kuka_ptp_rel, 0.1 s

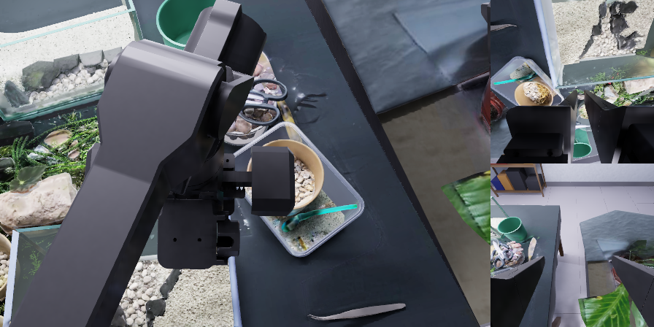R joints 1 70 73 -43 1 1, 355 -307 280, 77 0 -64, -1 -100 0, 86. L joints -40 113 114 -86 -5 160, 307 72 181, 12 1 -99, 34 94 5, 7. Camera 90 96 718, 40 -15 -91, -35 -94 0

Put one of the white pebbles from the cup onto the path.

R: GRIP(86.0)
L: PTP_REL {A1 0.27, A2 -0.69, A3 -0.94, A4 -0.24, A5 -0.16, A6 -0.21}
L: GRIP(4.7)
